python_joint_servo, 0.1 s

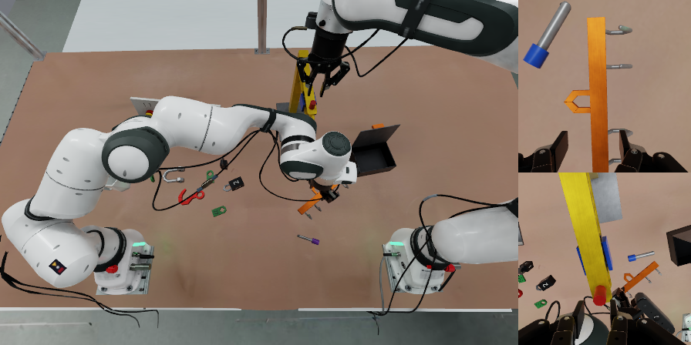R joints 4 7 37 -94 8 92 48, 404 -139 383, -25 5 -97, -13 -99 -2, 32. L joints -39 59 -50 -79 44 122 -41, 192 -194 75, -7 -10 -99, -80 -59 11, 59. Camera -53 19 935, 36 1 -93, -1 -100 -1
right.servo_j([0.067, 0.130, 0.645, -1.639, 0.134, 1.608, 0.840])
right.gripper.move(0.032)
left.servo_j([-0.687, 1.035, -0.870, -1.378, 0.772, 2.124, -0.722])
left.gripper.move(0.059)

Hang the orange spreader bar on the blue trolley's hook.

left.servo_j([-0.699, 1.075, -0.875, -1.333, 0.754, 2.099, -0.719])
